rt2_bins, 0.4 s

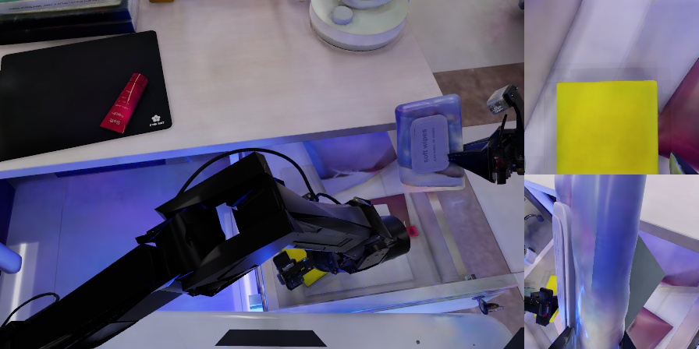R 327 -290 54, 32 77 -55, 70 -58 -41, 24. L 224 -61 -121, 33 26 -91, 55 -83 -4, 86. Camera -35 18 616, 50 1 -87, 1 -100 0

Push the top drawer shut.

0 128 128 128 128 128 128 255 106 154 162 121 140 82 122
